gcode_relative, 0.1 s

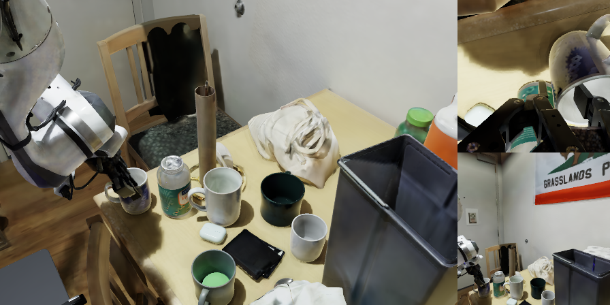R 422 268 85, 35 -9 -93, 26 96 0, 32. Camera 208 -417 782, 44 62 -65, 81 -58 0

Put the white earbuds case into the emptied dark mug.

G91 G1 X0.0 Y0.0 Z0.0 A0.0 B0.0 C0.0 S32.3
